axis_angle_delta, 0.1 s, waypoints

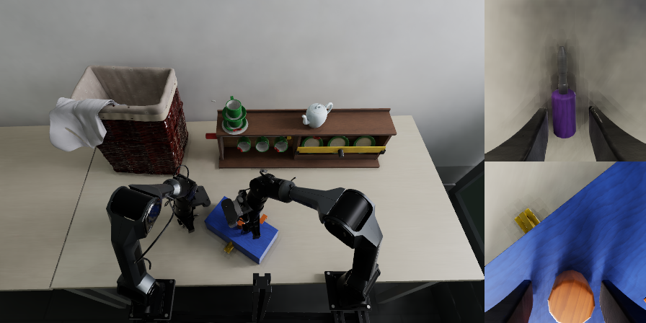R 201 18 88, -11 31 -94, 97 24 -3, 51. L 254 228 14, -9 18 -98, -91 -40 1, 31. Camera -158 4 998, 55 0 -83, -3 -100 -3

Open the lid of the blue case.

right position: 0.2 0.2 0.6; rotation: 0.72 -0.67 -0.17 0.7; gripper: 5.2
left position: 0.3 -0.3 0.4; rotation: -0.40 -0.90 -0.17 0.8; gripper: 3.2
